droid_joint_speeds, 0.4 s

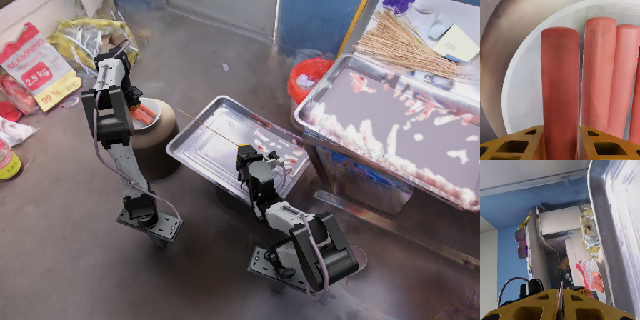R joints 46 64 14 44 9 100, 259 2 400, 79 60 -9, -18 8 -98, 2. L joints 33 107 93 -69 -6 -38, 309 453 344, 4 16 -99, 95 -31 -1, 17. Camera -292 -201 1208, 52 20 -83, 35 -94 0

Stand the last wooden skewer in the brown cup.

[0.00, 0.00, 0.00, 0.00, 0.00, 0.00, 1.00, 0.00, 0.00, -0.01, 0.00, 0.00, 0.00, 0.87]
